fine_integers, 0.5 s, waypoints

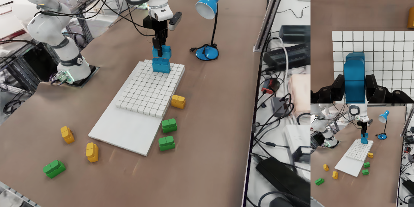R 518 129 171, 0 -4 -100, 0 -100 4, 31. Camera 857 -626 722, -33 57 -75, 92 37 -12
51823,12893,17103,31020,21,5,3095

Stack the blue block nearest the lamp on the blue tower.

50597,12690,16015,31326,265,-69,2
